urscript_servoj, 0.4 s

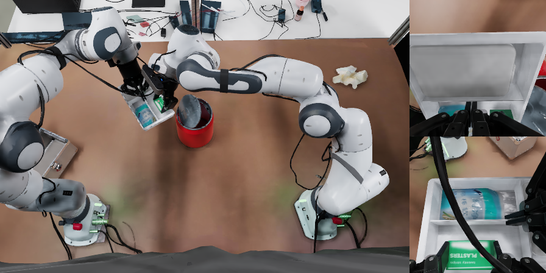R joints 25 41 44 -70 -5 115 -61, 364 163 321, -23 38 -90, 85 53 1, 61. L joints -4 -1 -23 -112 -21 97 -52, 398 232 324, -36 -22 -91, 52 -85 0, 3. Camera -181 3 1245, 40 -2 -92, -2 -100 1
servoj([0.4442, 0.7129, 0.7729, -1.2281, -0.0913, 2.0051, -1.0678]) # right
rq_move(77) # right
servoj([-0.0645, -0.0172, -0.4018, -1.9627, -0.3722, 1.6918, -0.9049]) # left
rq_move(247) # left

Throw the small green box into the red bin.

servoj([0.4384, 0.6825, 0.7815, -1.1255, -0.0783, 1.8731, -1.0665]) # right
rq_move(76) # right
rq_move(254) # left
